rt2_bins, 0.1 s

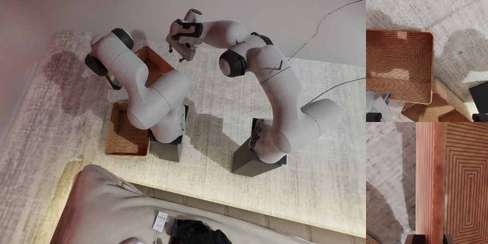R -398 -594 181, -7 22 -97, -82 54 19, 7. L -492 -309 406, 36 -33 -87, 58 81 -7, 78. Camera 319 -104 1493, -34 -7 -94, -20 98 0

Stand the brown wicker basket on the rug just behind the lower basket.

0 128 128 122 126 125 128 255 128 128 128 128 128 128 0
